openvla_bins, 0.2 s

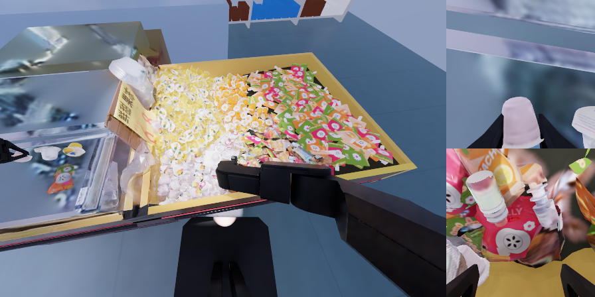R 64 177 676, 26 60 76, 96 -5 -29, 70. L -674 22 469, -15 9 98, 95 -27 17, 29. Base. Camera 747, 1 -50 -87

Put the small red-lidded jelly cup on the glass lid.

128 128 128 128 128 128 177 129 129 129 128 128 128 63 128 128 128
